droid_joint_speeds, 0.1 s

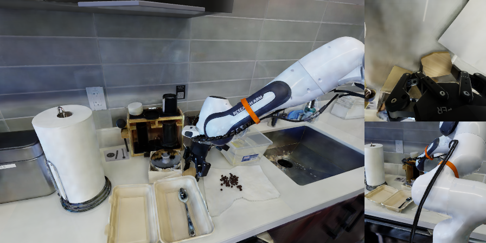R joints -22 50 33 -98 -14 145 -75, 668 132 7, 2 28 -96, -100 7 0, 71. Camera 246 501 550, 71 -53 -46, -58 -81 3

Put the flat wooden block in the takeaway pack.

[-0.08, -0.16, 0.07, -0.05, 0.07, -0.13, -0.04, 0.65]
